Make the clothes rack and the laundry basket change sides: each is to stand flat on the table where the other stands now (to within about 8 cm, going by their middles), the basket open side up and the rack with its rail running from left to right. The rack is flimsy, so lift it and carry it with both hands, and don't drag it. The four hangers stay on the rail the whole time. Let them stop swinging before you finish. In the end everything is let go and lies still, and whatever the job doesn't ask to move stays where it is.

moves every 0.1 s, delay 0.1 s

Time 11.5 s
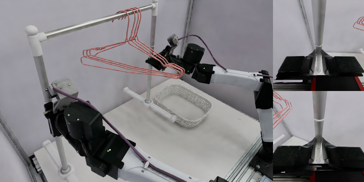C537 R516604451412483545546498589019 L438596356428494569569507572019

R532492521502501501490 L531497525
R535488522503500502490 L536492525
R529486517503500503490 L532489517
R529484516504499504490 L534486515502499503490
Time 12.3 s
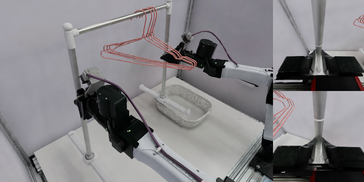C537 R537607468413488549549498587019 L455601376431498572572505569019

R535479521504500506490 L537480518503500505490
R535479521504500506490 L537480518503500505490
R535479522504500506490 L537481519502500505490
R535480522504501507490 L536480519502500505490
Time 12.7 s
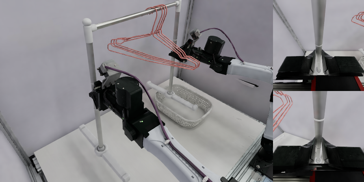C537 R549606477414488549550498587019 L466601385431498573573505569019

R535480521504501507490 L536480522502500505490
R535479522504501507490 L535480524502501505490
R535478523505501507490 L533480526503501505490
R536477523505501507490 L532481529503502505490
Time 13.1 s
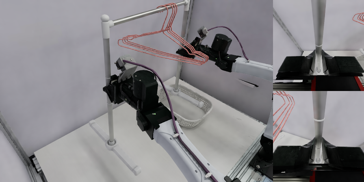C537 R560607485414488550550499586019 L477600393431498573573506569019

R536477523505502507490 L533482530503502505490
R536475522505502507490 L532481530503502505490
R536474523506502507490 L532480530503502505490
R536473523506501507490 L532480530503502505490
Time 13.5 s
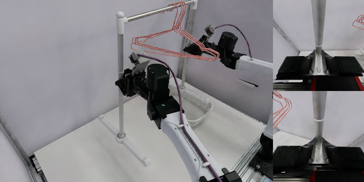C537 R571608494415489551552499585019 L487600404433499574574506567019

R534473523506501507490 L531480529503502505490
R533474524506501507490 L531482528503501505490
R532474525506500507490 L531483528503501505490
R530475526506500507490 L528483526503500505490
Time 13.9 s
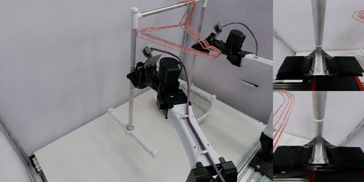C537 R585607501417488554555499584019 L498600414435498576576506565019

R528480527506500506490 L527489526503500505490
R527486527505500506490 L527495527502500504490
R521488523505500506490 L522497521502500504490
R519497522505500506490 L519505520502500504490
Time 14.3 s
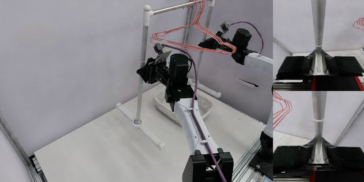C537 R596609509418487555556499583019 L507601423436497577577507564019

R516503520506499506490 L518513518502500504490
R514504517506499506490 L515514515502500504490
R513516516505499506490 L514526514501500503490
R510527515504500505490 L512536514
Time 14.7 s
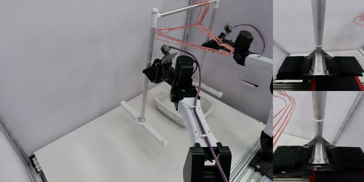C537 R602613514418485555556498583019 L513606428437494577577506564019

R508529514503500505490 L509537512
R506530512503500504490 L507538510
R504525510504500504490 L505535507
R503519507505500505490 L504530505
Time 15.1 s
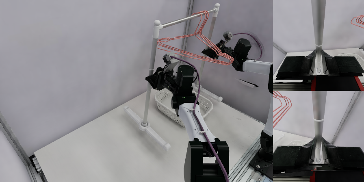C537 R605626516418486555556499583019 L515618431437495577577507564019

R501515506505500505490 L502525503
R500511505504500505490 L501521502
R498507504504500505490 L500518501
R498503504504500505490 L499513500
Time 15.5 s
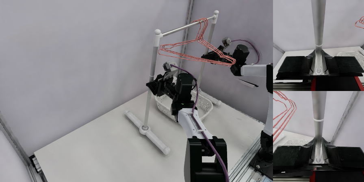C537 R605633517418485555556499583019 L516625432437495577577507564019

R498502504504500505490 L500512500
R498503504503500504490 L500512500
R498504504503500504490 L500512500
R498503504503501504490 L500510500
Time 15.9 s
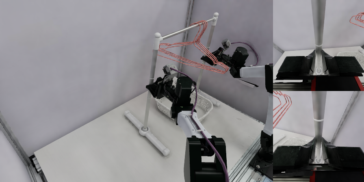C537 R605635517418484555556498583019 L516628432437494577577506564019

R499503504502501504490 L500510500
R498503504502501504490 L500510500
R498504504502501503490 L500510500
R498506505501501503490 L500510501498500502490
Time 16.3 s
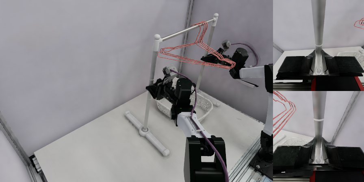C537 R605635516418483554556497583019 L516629431436493577576506564019

R498506505501501503538 L500510501498500502538
R498506505500501503538 L501509501498501502538
R498506506500501503534 L501510501497501503534
R500513509495503503500 L500524501488500504500
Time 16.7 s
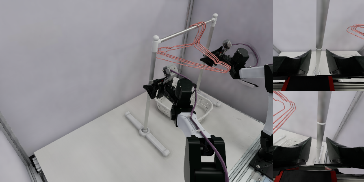C537 R605632515416479550553492584056 L516623432436484575576496564056

R500517511493503503500 L500532501483500505500
R501519512492504503500 L500535501482500504500
R501519512492504502500 L500535501482500504500
R501518511492504502500 L500534501483500503500
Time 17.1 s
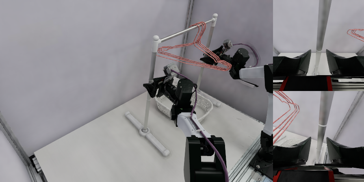C537 R605633515417478551553493584056 L516623431436484575576498565056

R500513508494503501500 L500530501485501502500
R500507504496502501500 L500523502489501501500
R499504501 L500516502493501501500
R499503500 L500510501496500500500
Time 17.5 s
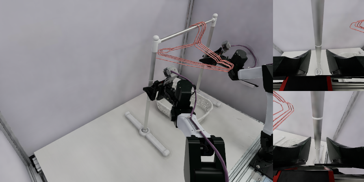C537 R605636517419479554556497583056 L516629431437491577577506564056

R500503500 L500506501
R500502499 L499503501
hold
hold
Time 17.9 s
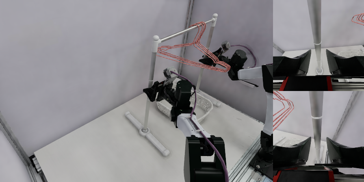C537 R605636517419480555556498583056 L516631431437493577577508563056

hold
R505501496 L501500498
R509503493 L503500496
R520510485500500498500 L507499489
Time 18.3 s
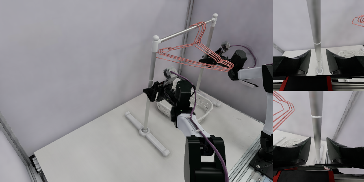C537 R605638517419481555556500583056 L516632431437493577577509563056

R529510478501501498500 L511498483
R529501478504501498500 L511491482503500499500
R531492477508502497500 L509477477506500499500
R528489476510502496500 L506464473509500498500
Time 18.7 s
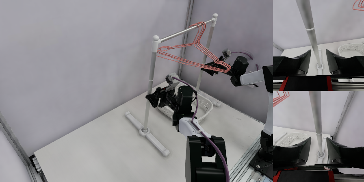C537 R612649512419489558558506582056 L521640430439499579579514560056

R529498471509502495500 L506463468509500498500
R523494479510501495500 L505466474509499498500
R522498480510502494500 L505471475507500498500
R521501480510502492500 L503475476506500497500
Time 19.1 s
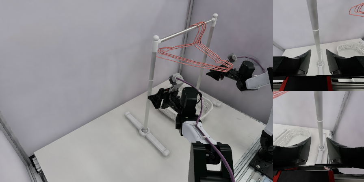C537 R618655506420492560560506580056 L523635423440497580580512559056

R524509474508502490500 L503478472504501497500
R520501481509502492500 L502476476505501497500
R519504482509501490500 L501475475504501496500
R518511480507501489500 L501477475503503496500
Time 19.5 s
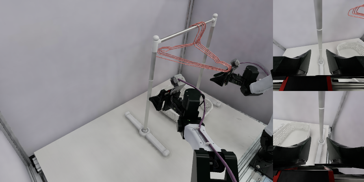C537 R623661499422497562562502578056 L523632418441497581580510559056

R520519475505501487500 L501481472501504496500
R517512480505501489500 L501483477502503497500
R515512479505500487500 L499482478502504497500
R513515477505498486500 L497483478501504496500
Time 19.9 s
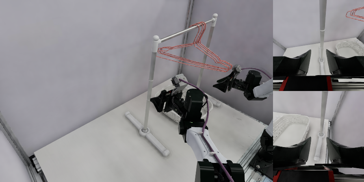C537 R627669493423506564564497577056 L524628412443499582582509556056

R515522471503498483500 L496485474499505496500
R512516478504498487500 L495484478501503497500
R509515474504495484500 L493482474501504496500
R507516470504493481500 L492483472500504496500
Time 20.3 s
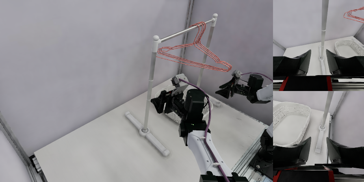C537 R630676485424516563562490578056 L524625406447501585585508552056

R506512473504493483500 L492488475499504496500
R503510470505490481500 L491483470499505496500
R499511468504487479500 L492484468499506496500
R495510463505484477500 L490485464498506496500
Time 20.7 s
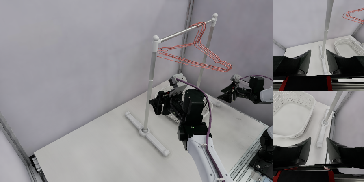C537 R631680478424528559554478581056 L521622399451505587587507548056

R492507462505482477500 L490485461498506496500
R487504463506479477500 L491485460498506496500
R487502465506479478500 L492489461498506496500
R486495469508478479500 L493491461497506496500
